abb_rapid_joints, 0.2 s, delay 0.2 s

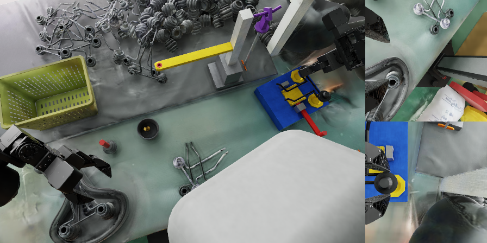R joints -24 -67 21 -90 -61 72 10, 429 -490 108, 27 7 -96, 18 -98 -2, 41. L joints -32 78 -49 -114 9 -20 -89, 238 268 194, -44 -29 -85, -62 78 5, 66. Camera 152 58 894, 27 -9 -96, -30 -95 0
T_ROB_R: MoveAbsJ [-24.0,-66.7,21.0,-89.9,-61.1,72.2,10.1], vmax, fine, tool0;
T_ROB_R: g_MoveTo 41.1;
T_ROB_L: MoveAbsJ [-32.4,78.3,-49.1,-113.6,9.3,-19.7,-88.7], vmax, fine, tool0;
T_ROB_L: g_MoveTo 66.3;

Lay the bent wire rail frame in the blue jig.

T_ROB_R: MoveAbsJ [-26.0,-63.2,23.7,-86.5,-57.8,71.3,8.6], vmax, fine, tool0;
T_ROB_R: g_MoveTo 0.0;
T_ROB_L: MoveAbsJ [-30.0,91.2,-48.9,-120.0,-3.7,-32.5,-76.1], vmax, fine, tool0;
T_ROB_L: g_MoveTo 68.1;
